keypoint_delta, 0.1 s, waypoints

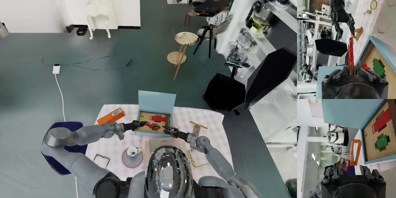R 134 1058 570, -86 19 47, 18 98 -8, 54. L -5 1049 611, 88 30 37, -21 94 -25, 14. Camera 1258, 1 78 63, 100 -1 0

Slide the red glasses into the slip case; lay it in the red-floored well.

R502501574473543428512536476 L468455546457546517463577509
